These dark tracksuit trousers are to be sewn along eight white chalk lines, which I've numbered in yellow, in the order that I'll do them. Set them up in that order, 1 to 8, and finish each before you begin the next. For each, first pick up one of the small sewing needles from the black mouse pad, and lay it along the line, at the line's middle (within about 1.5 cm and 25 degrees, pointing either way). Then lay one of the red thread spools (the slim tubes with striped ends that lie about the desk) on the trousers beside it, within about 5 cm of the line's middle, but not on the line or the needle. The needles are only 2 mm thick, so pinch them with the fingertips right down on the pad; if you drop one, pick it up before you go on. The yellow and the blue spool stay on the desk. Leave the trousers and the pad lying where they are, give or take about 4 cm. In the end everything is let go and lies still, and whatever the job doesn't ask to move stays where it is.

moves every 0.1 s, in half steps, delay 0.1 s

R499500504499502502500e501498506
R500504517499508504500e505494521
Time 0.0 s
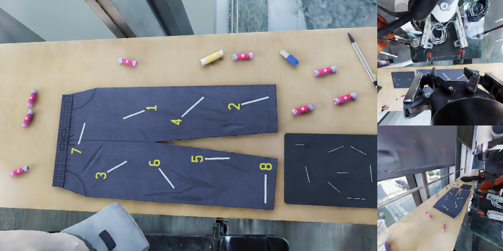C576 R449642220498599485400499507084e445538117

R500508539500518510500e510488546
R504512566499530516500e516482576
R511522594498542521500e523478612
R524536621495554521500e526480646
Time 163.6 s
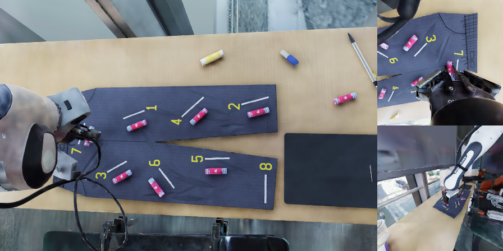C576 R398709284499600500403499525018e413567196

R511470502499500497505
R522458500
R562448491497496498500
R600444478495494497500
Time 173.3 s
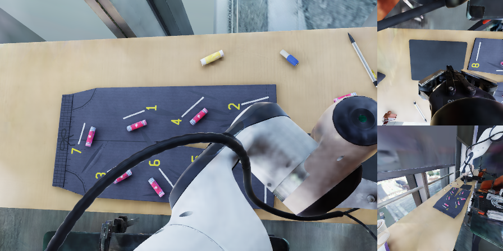C576 R529704263501600491400501499001e464567202

R381510426502508501500
R414516441502508501500
R449516461502508501500
R468518476502508501500
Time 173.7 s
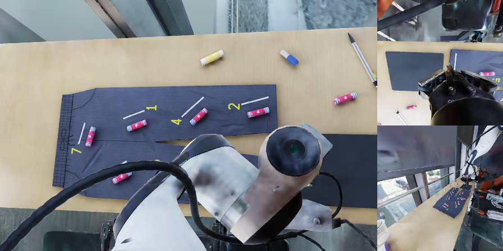C576 R511707254501599490400501500001e457560198

R483510489503508502500
R489504498504506501500
R493500500504506501500
R493498500503506502500
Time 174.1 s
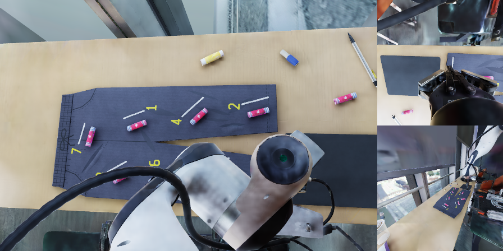C576 R509709252501599490400501500001e456559197

R493498500503506502500
R493498500503506502500
R493498500503506502500
R494498501
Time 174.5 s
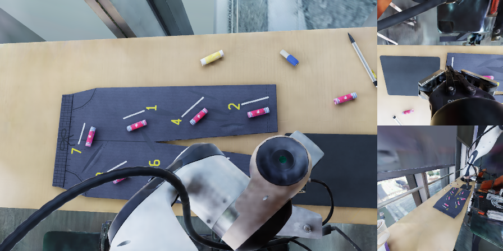C576 R509709252501600490400501501001e456559197

R497496501
R500496500
hold
hold
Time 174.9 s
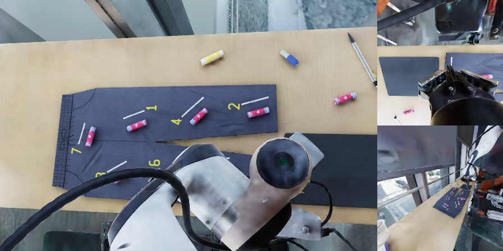C576 R509709252500600491400500503001e456559197

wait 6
R489506498
R479512495
R481514496
R487514501
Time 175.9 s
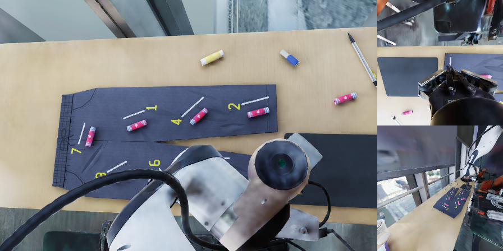C576 R507709252499600491400499503001e457559197

R496508502499502497514
R501506503499502497512
R507492507499504497510
R509478511499506497500
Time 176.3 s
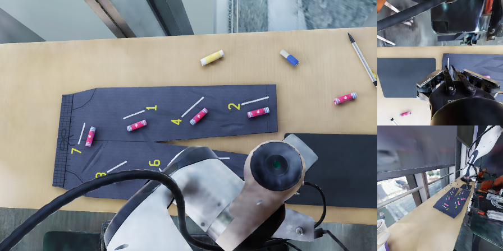C576 R506710251499600491400499503012e456559197

R530462535499522497523
R551448557501536496524
R577446589499556497522
R597452613499572497513
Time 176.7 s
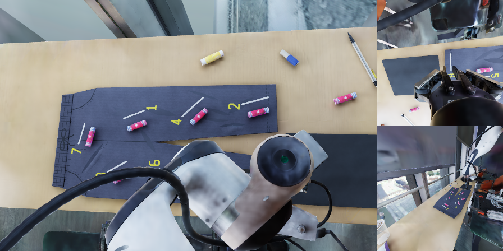C576 R510705256500600494401501516027e457559197

R612472630501582496505
R624494638499586494500
R629518641498588496500
R631532645498588496500
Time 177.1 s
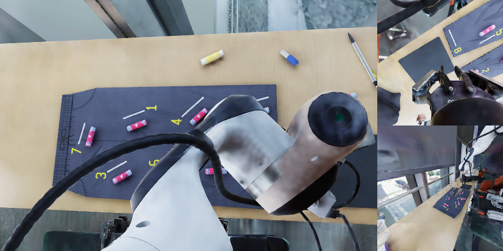C576 R525696272499600499417500555036e460564201

R626544645498584496500
R619550642498580496500
R598556625498568496500
R581558611498556499500
